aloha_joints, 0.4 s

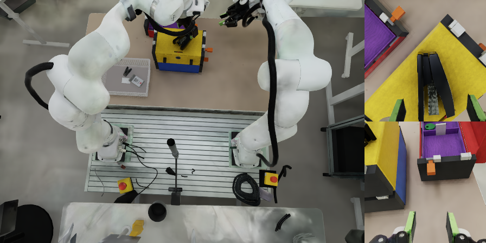R joints 22 12 -20 -110 61 112 -105, 610 -204 183, 7 78 -62, 99 -14 -8, 40. L joints -79 7 39 -96 -5 111 7, 470 -18 268, 10 -10 -99, -69 -72 0, 76. Camera -173 -29 1164, 22 1 -98, 4 -100 0
[-1.370, 0.122, 0.681, -1.679, -0.080, 1.933, 0.121, 0.93, 0.383, 0.210, -0.355, -1.923, 1.062, 1.962, -1.838, 0.49]

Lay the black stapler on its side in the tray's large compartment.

[-1.370, 0.122, 0.681, -1.679, -0.080, 1.933, 0.121, 0.92, 0.371, 0.246, -0.356, -1.895, 1.054, 1.960, -1.926, 0.48]
